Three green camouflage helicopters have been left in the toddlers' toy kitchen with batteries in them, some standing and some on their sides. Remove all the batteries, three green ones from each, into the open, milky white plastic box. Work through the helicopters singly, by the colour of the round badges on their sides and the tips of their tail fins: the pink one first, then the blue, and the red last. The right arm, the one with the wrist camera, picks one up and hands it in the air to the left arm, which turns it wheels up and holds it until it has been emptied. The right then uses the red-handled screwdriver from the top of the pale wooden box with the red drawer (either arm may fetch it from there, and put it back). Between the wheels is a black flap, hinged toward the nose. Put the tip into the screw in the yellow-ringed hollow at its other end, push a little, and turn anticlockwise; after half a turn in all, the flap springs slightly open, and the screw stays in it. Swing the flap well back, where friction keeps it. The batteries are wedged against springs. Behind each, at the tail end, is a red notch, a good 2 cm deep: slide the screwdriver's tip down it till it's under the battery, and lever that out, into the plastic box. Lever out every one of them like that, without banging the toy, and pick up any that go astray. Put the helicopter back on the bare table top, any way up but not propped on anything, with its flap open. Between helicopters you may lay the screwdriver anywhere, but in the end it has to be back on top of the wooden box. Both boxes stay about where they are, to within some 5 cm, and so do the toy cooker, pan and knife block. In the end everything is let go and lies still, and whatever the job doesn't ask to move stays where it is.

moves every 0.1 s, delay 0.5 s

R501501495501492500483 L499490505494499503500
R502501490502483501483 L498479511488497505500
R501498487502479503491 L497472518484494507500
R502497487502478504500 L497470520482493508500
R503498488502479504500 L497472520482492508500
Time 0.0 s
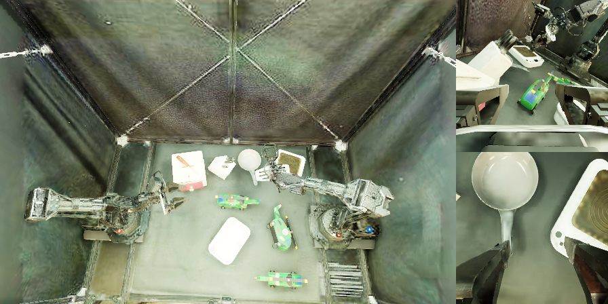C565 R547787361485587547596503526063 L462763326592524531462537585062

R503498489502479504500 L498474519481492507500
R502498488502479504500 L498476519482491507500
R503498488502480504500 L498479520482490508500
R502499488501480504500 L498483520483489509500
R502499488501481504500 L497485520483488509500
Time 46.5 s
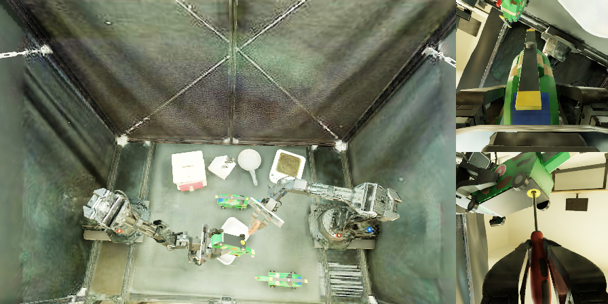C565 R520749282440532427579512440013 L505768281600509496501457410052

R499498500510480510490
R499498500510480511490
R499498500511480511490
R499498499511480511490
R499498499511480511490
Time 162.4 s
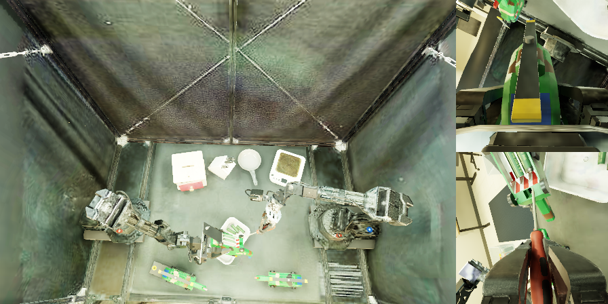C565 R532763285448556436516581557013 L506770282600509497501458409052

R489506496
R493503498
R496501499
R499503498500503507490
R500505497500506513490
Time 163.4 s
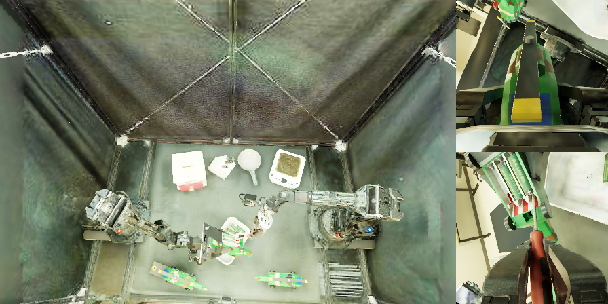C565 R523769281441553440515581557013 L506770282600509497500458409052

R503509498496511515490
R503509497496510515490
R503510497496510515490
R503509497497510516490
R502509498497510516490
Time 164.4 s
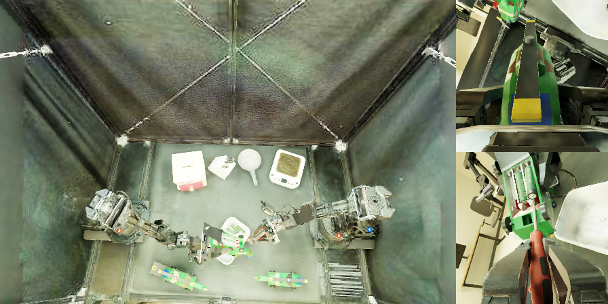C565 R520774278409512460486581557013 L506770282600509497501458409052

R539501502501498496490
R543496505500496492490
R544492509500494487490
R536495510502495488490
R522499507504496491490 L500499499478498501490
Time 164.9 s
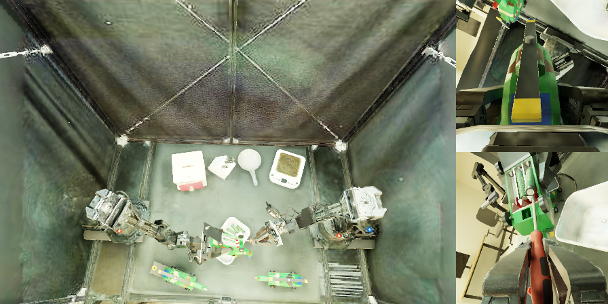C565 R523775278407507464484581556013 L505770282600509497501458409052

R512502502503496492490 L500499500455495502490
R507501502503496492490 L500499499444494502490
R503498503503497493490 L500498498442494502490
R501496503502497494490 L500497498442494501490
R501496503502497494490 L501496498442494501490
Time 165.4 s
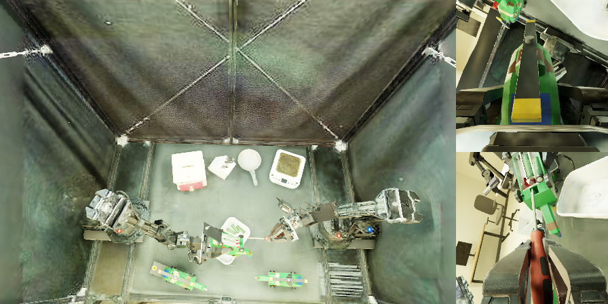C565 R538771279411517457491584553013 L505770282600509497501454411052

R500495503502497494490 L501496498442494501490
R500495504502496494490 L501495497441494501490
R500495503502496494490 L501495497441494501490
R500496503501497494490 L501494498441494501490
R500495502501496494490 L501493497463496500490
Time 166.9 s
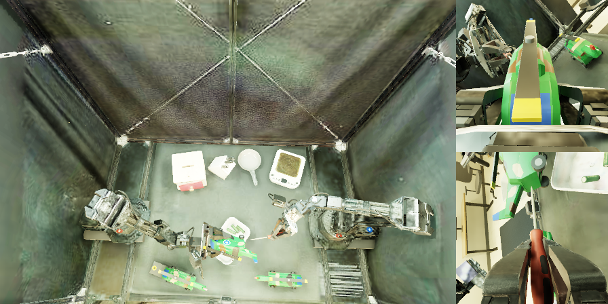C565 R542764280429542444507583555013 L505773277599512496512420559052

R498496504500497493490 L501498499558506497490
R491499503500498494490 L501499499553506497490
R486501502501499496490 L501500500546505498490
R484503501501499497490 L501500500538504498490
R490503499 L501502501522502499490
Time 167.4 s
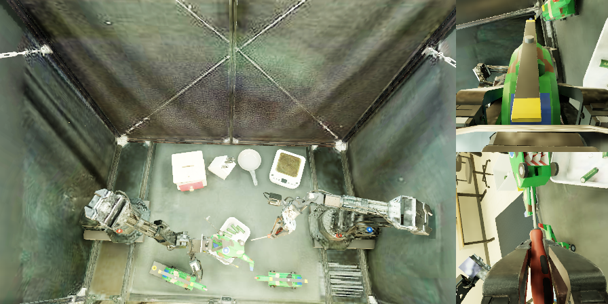C565 R542761280436550441512582556013 L505773280599511497509406467052

R491502500500499498490 L501502502509501500490
R492502499 L501502501
R492502500500499498490 L501503502
R492502499 L501503503
R492502499500499498490 L500503503
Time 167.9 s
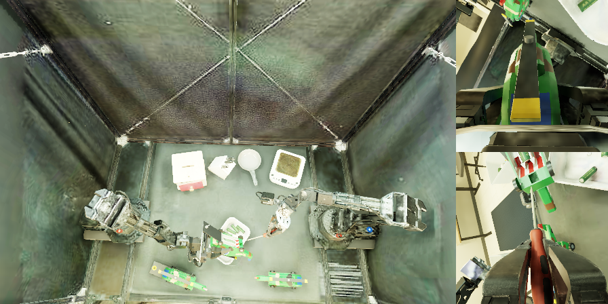C565 R538760281442554439516581557013 L505769281600509496501453412052

R492502499 L501502502
R494501500 L500502501
R497501500
hold
hold
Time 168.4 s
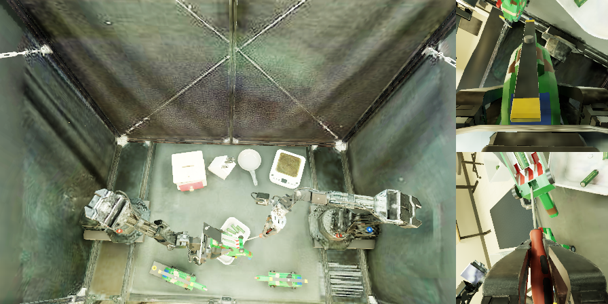C565 R534761281444555439517580557013 L505769281600508496500457410052

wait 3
R496503499499500498490
R492506497
R489508496
R488507496
R488506495
R488506496
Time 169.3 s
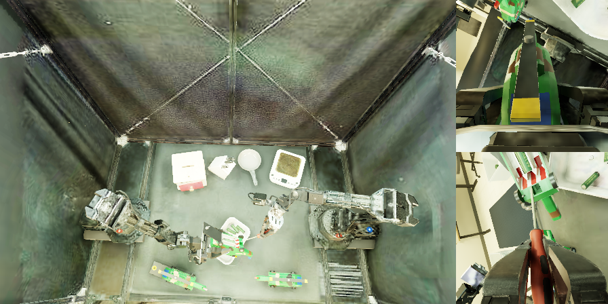C565 R532761281445556438518580557013 L505770282600509496500457410052

R488505496500501501490
R490505496
R494502497
R497501499
R500502498500503508490
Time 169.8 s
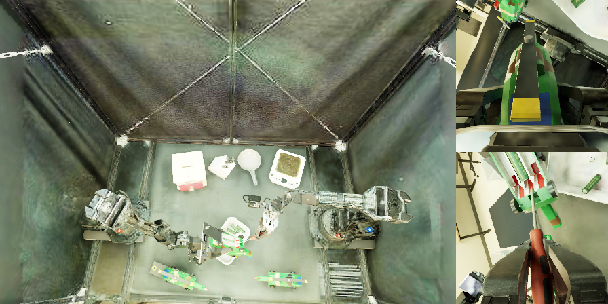C565 R528765279446557438520580556013 L505770282600509496500457410052

R500504496500506514490
R503508496500509516490
R504508496498510515490
R504507498498511515490
R504507498497511516490
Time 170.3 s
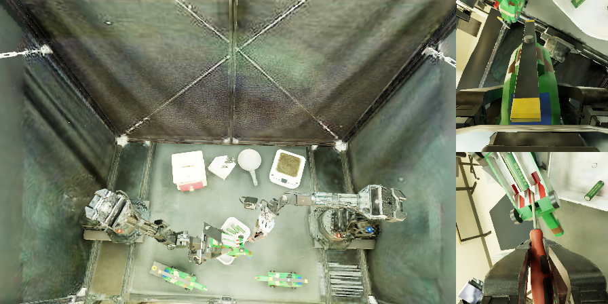C565 R524766278444556439519581556013 L505770282600509496500457410052

R503507498497511516490
R503507498496511516490
R503510497496511515490
R503511497496511514490
R503511498496511515490
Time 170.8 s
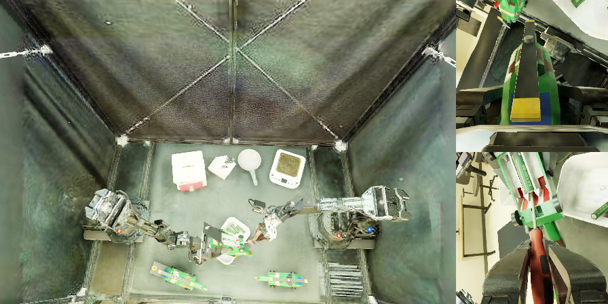C565 R523770276426540447504583556013 L505770282600509496500457410052

R503511498497510515490
R504508500498507510490
R504504502499504504490
R514504502
R524505502500500498490
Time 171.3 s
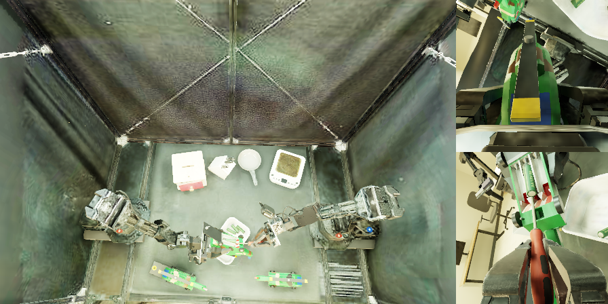C565 R521772274411518458490582556013 L505770282600509496500457410052

R534502501501498497490
R540500501501497496490
R543496504501495492490
R541494507500494488490
R534494510502495489490
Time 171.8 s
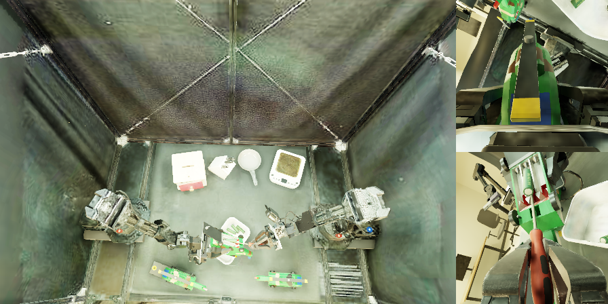C565 R522774274407507465486583555013 L505770282600509496501457410052

R524497510504494489490 L501499500478497500490
R516498508504493488490 L500499499456495501490
R509496509505493487490 L500500499444494502490
R506492508505493489490 L500500499442494502490
R504495506505495493490 L500500498463496501490
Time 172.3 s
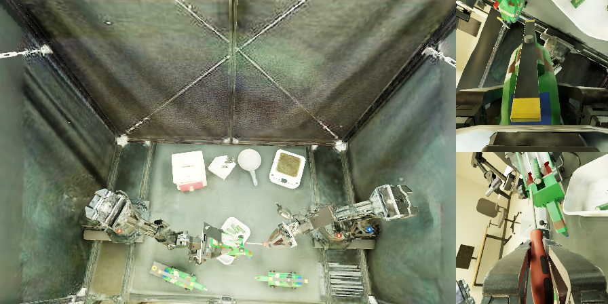C565 R537770274410515459491585551013 L505770282600509496501457410052

R503496505504495494490 L501499498467497501490
R502496505503495493490 L501499498465497501490
R502495506502495493490 L501498498463496501490
R502495506502496493490 L501497498464496501490
R502495506501496493490 L501497498464496501490
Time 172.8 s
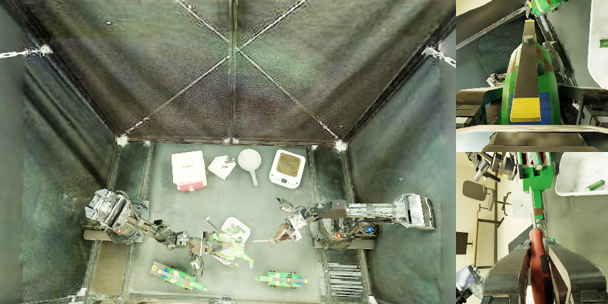C565 R543767277418530451501586551013 L505772281599510497508412453052

R502494506501496492490 L501496497463497500490
R501496505501497494490 L502494498472498499490
R500500504501498497490 L502494497464497500490
R500502503 L501494498451495500490
R499502503 L502494499464496500490
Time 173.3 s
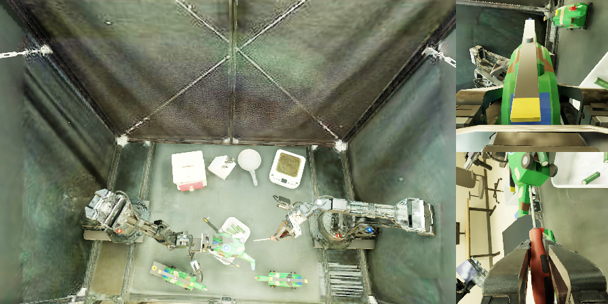C565 R545764278426540446507584553013 L505774279599512498512401511052

R499501502 L502494499485498499490
R499501502 L502494499497499499490
R500501502 L502494499
L502494498
L502494498
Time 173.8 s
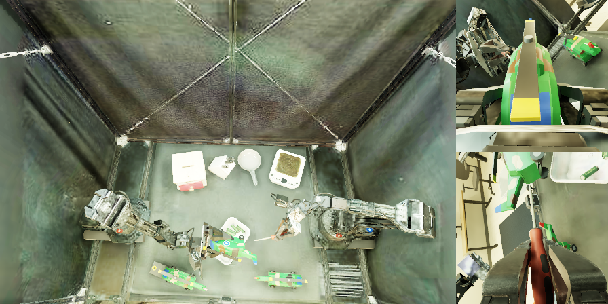C565 R545762279430544444509584554013 L505773276599513496512426566052

L502495498
L501496499
L501498499
hold
hold
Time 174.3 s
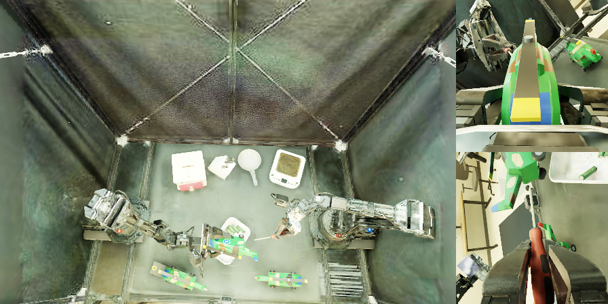C565 R545763280430545444510584554013 L505773276599513497511431571052

hold
hold
R491497509503501496490
R482494517506501493490
R473492524509502492490
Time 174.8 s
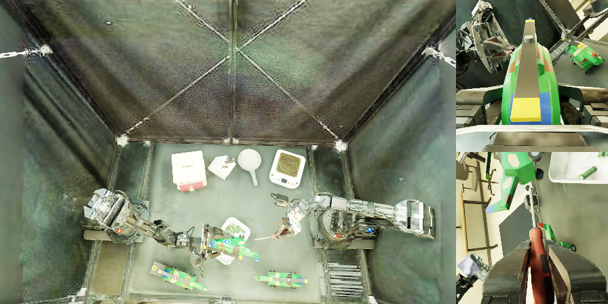C565 R545763280430545444510583554013 L505772276599512497511431572052

R471493527510503491490
R470493528511504491490
R469493528512504492490
R469493528512504493490
R468493527512504494490
R477494518509502497490
R477495518510503497490 L497498507496498500490
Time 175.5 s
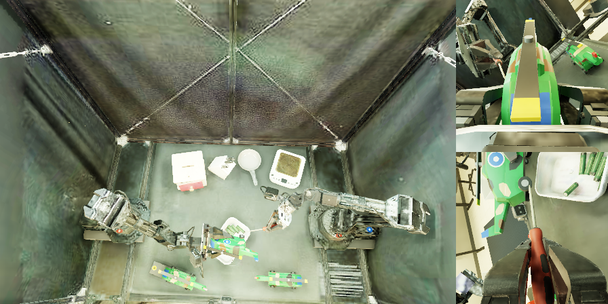C565 R537761289435558451521576562013 L505772276599512497511431572052

R473495521511504497490 L494496513493495501490
R469494524512504497490 L491494519491493502490
R477494517509503498490 L491498516494495503490
R477495518509504499490 L490502519493494503490
R473495521511504499490 L489505523492492504490
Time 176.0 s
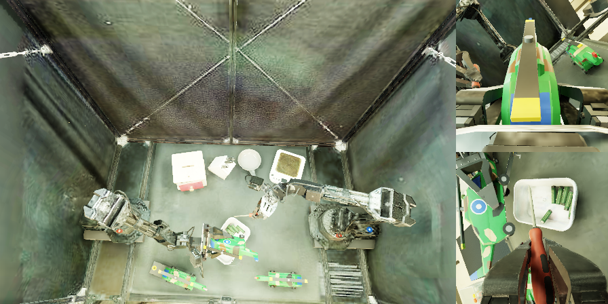C565 R525761302440572465533562571014 L505772276599512497510432572052

R468495524512505500490 L488506527490491504490
R476493517510503501490 L490505521493493503490
R476494517510503502490 L490507522493493503490
R472494521511504502490 L488510522491492504490
R468494524513505502490 L487512526490491505490
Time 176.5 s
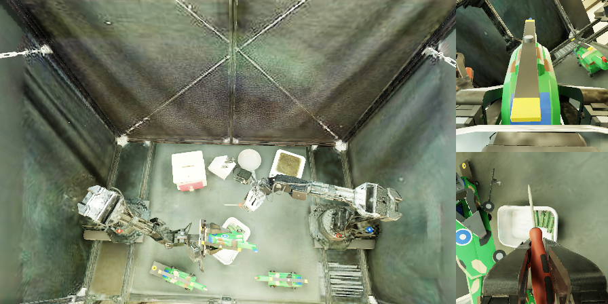C565 R514761313443580480541548577014 L503769281599513503505441581052

R476493517510503503490 L490510521493493504490
R476493517510503504490 L489512521493494504490
R472494520511503504490 L488515523492493504490
R467495524512504505490 L487517526491491504490
R475492516509503505490 L489515521493493504490
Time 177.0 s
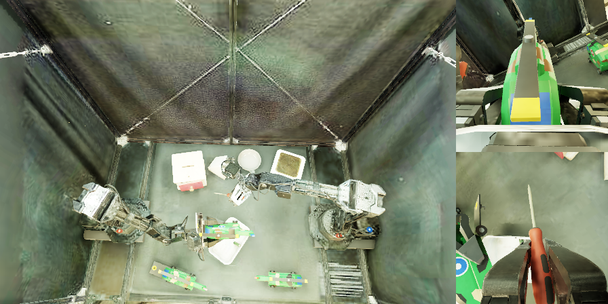C565 R502763324445583497548535581014 L500769289598517512498453588052

R475492516510502505490 L488517520493494504490
R472493519511502506490 L488519522492493504490
R467494523512502507490 L486522525491492505490
R475491516509502506490 L488520520494494505490
R475491516509501507490 L488523520494494505490
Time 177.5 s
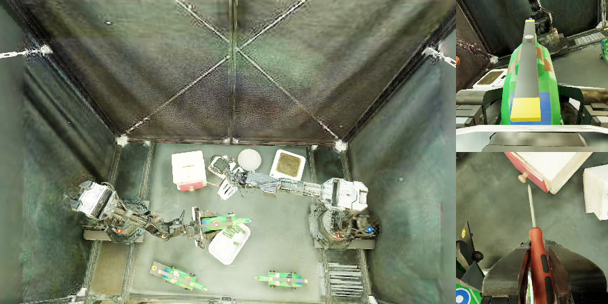C565 R491766335444582512552523582014 L496772297596522519489466593052

R472493520510501508490 L487527522492493505490
R468493523512502509490 L485531524491492506490
R476490518509501507490 L487526520494494506490
R476490518509500508490 L488527517495495505490
R473491523510501509490 L487530517494495505490
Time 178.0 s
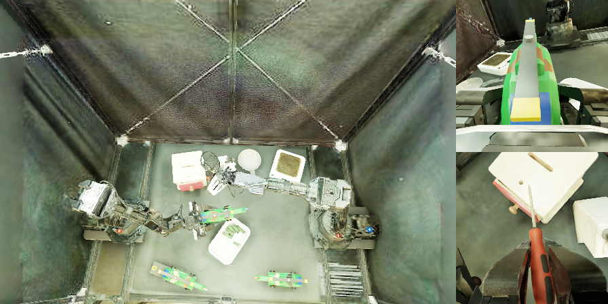C565 R480770345443578525554513583014 L493777305593528525481478596052

R469494527511501510490 L487533520493494505490
R477490521508500508490 L488526516496495505490
R477492519508499508490 L489525513498496505490
R476494519508499509490 L490525509498497504490
R477495518508500509490 L490525509498498504490
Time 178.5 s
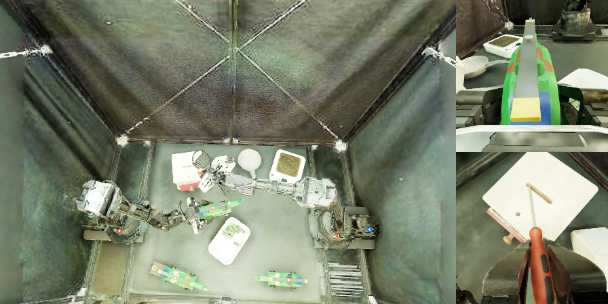C565 R469774354438570536555505584014 L491785312589534529472491596052

R483495514506500508490 L490525508499498504490
R487495509504499506490 L491524507500499504490
R490494506503499506490 L492523506500499503490
R492490504503499506490 L492519505500499503490
R495488502502500505490 L492516505501499503490
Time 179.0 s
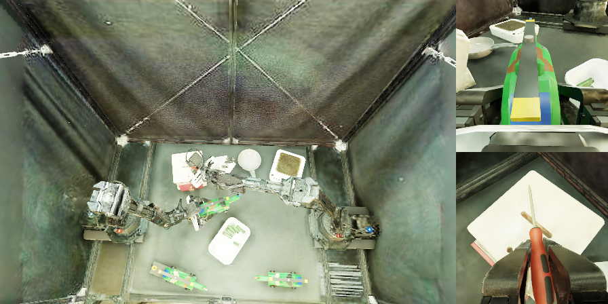C565 R458781364434561543554499584014 L489793317587539532466498594052

R497490501501500504490 L493515503501500503490
R498493500501500503490 L493514503
R499496500 L494513503
R500498500 L493513504
R501501499 L494512504
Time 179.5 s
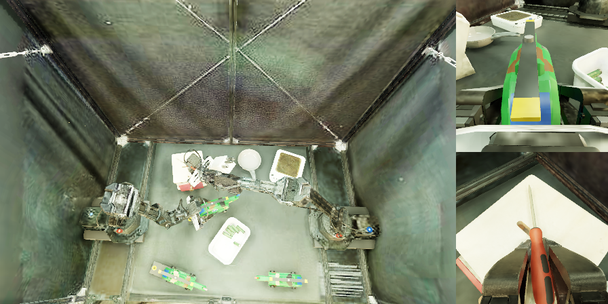C565 R454786368431556546554497584014 L488800318586540532465499594052

L494510505
R502500499 L495507504
R502499499 L495506504
R503500499 L495506503
R503500499 L495506503
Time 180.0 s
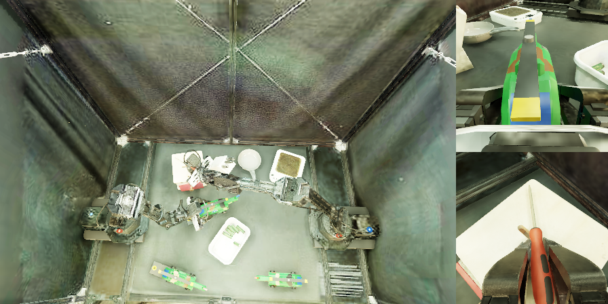C565 R453786369430554547554497584014 L488803318586541532465499594052

R502500499 L495505503
R502500499 L495504504
R502500499 L496503503
R502500499 L497503501
R502500499 L497502500
R502500499 L498502499
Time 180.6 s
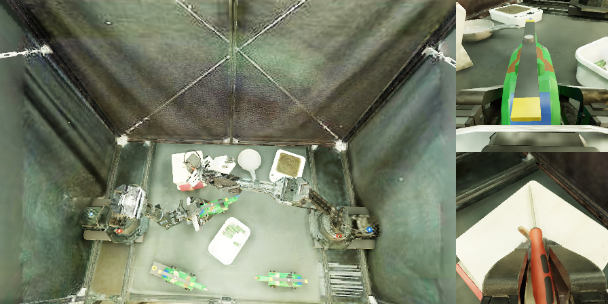C565 R452786369429553547553497584014 L487804318585541532465499594052

R502500499
R502500499
R502500498
R502500499
R502500499
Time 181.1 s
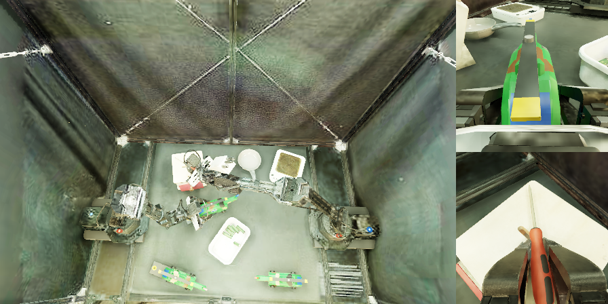C565 R452786369429553547553497584014 L487805319585542533465498594052

R502500499
R502500499499500501527 L500500500500500500514
R502500499499500501527 L500500500500500500511
R503500498498501500521 L500500500500500500510
R502500493
R500500492
R500499492
R500499493
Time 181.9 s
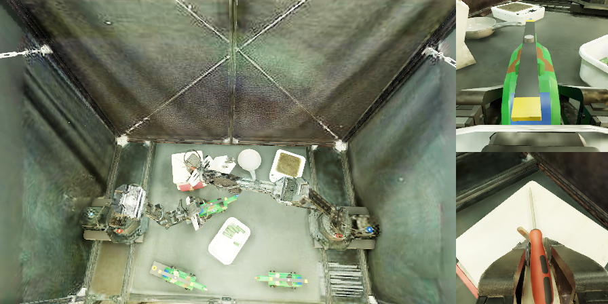C565 R453786370429553547554497584027 L487805319585542533465498593057

R502486490 L489494495
R505472488 L479486491
R512457481502496496500 L477473489
R516443473505493494500 L479467491
R519442468507491493500 L484462494
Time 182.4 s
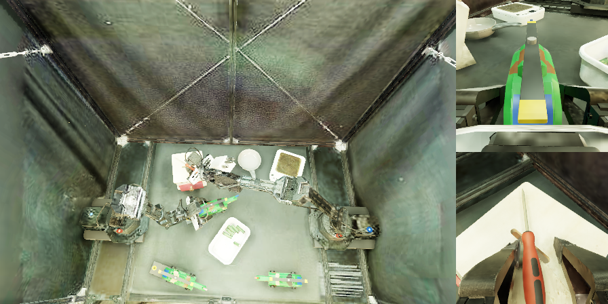C565 R453786371430553547555499583039 L487805319585542533465498593062

R521451465508489491500 L487461495
R513465475506492495500 L493475497
R514471477505492494523 L496476494
R518473474507489491523 L498470492499501499500
R519472472508488491513 L505464484499504497500
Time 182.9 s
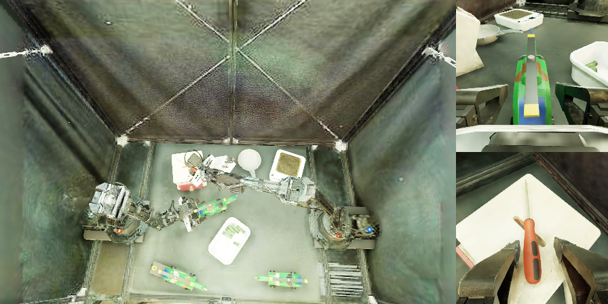C565 R459780366434560545550489586039 L479796316585541533465497594062

R517473470507488492500 L511463479499506495500
R514475474505490494500 L514467479499506495500
R513475478504491495500 L517469475499507494500
R513477480504491495500 L520470472500508493500
R513477479505491495500 L522470467500509492500
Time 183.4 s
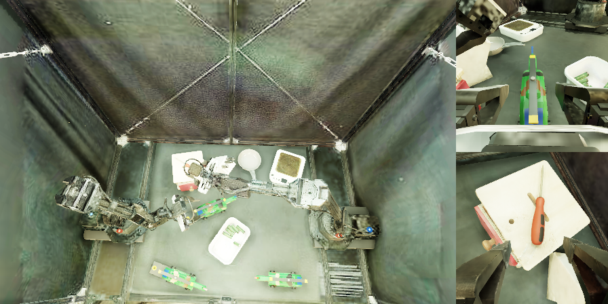C565 R467775357440568542532472591061 L475782314585541533465496594062

R510478483503493497500 L518476474500507494500
R510478482503493497500 L520480473501508493500
R512479481503492496500 L523481469501509492500
R513479480504490496500 L525480463501511491500
R510481484503493498500 L520483470501509493500
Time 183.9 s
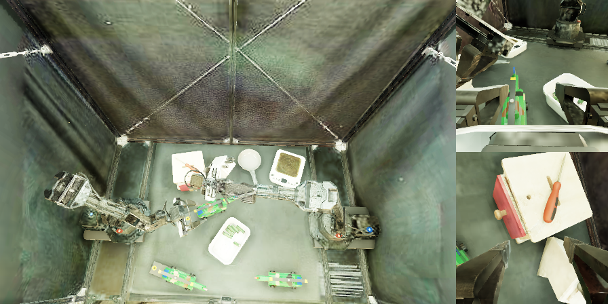C565 R473772348445574538512462592061 L479770305590535525474499597062

R510480483503492498500 L521489469501509492500
R512481481503490496500 L523493465501510491500
R514481479504489495500 L525495460502511490500
R516482475504487493500 L524500461502511491500
R519484471505485491500 L523504465501510491500
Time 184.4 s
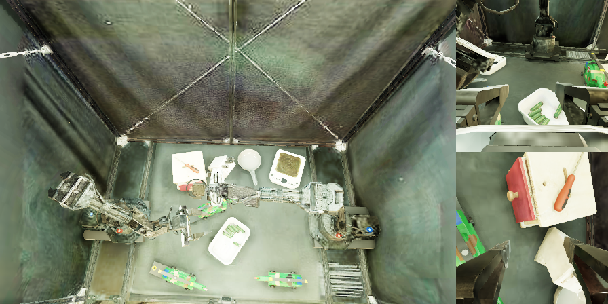C565 R478771342450579535495457590061 L486763292596526513487499599062

R520483470505483490500 L516502477501507494500
R521483469504482490500 L510498487500504496500
R521485470503483490500 L506494493
R521485471503483491500 L505494496
R521487471503482491500 L505494497
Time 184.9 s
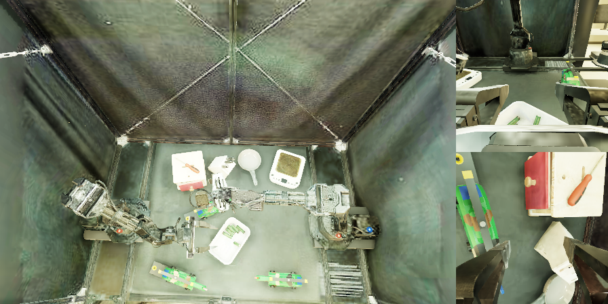C565 R484769336455584531474454585061 L493763278599516500501498600062

R521487471503481491500 L505494497
R521489471502481491500 L504495498
R521489472502482491500 L502498498
R521490472502481491500
R521490472501481492500
